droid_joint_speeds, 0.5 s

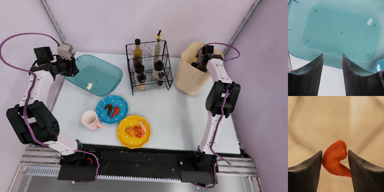R joints -4 131 117 -54 -4 -1, 501 -328 81, 39 5 -92, -5 -100 -7, 42. L joints 19 93 78 -28 25 21, 431 386 206, 78 -20 -59, -24 -97 1, 30. Camera -114 -8 864, 51 0 -86, 4 -100 2

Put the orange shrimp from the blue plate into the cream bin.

[0.00, 0.00, 0.00, 0.00, 0.00, 0.00, 1.00, 0.00, 0.00, 0.00, 0.00, 0.00, 0.00, 0.66]
